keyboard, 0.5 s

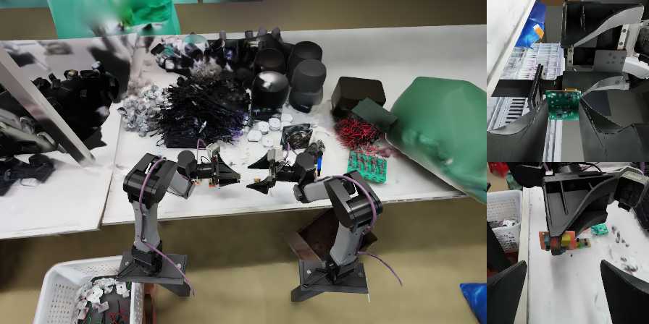R 42 857 471, -100 1 7, 7 0 100, 76. L -7 868 472, 99 2 11, 2 -100 2, 30. Camera 1003, 2 85 53, 100 -2 0

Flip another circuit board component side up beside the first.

R> a5 s1 L> a1 x10
